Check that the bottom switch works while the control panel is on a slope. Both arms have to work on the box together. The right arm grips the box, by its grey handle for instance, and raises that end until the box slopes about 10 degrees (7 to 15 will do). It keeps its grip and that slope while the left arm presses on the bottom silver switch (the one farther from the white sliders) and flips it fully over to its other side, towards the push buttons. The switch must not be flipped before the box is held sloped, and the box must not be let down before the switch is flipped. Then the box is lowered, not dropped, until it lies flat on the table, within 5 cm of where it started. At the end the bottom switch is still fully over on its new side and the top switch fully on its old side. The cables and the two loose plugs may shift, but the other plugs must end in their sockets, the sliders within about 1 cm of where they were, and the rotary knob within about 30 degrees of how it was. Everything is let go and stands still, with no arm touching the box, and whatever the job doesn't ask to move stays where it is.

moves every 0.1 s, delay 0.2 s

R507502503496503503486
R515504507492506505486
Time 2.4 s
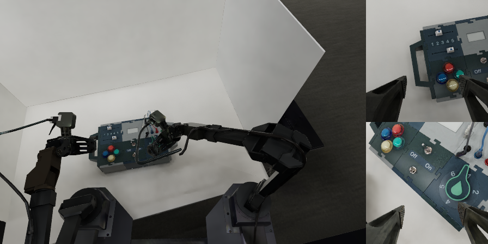C558 R471704345444582510558531575068 L407684341498579561600504499068

R526507514487510507492
R533508518485512509500
R535508519484513510500
R535509519484514510500
R534510518484513510500
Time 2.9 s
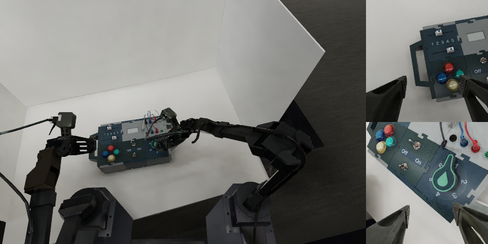C558 R479706348438578503561546564054 L407684341498580561600504499068

R533511518484512510500
R531511518485511509500
R528510517487510508500
R521508513490508507500
R515507513492507506500
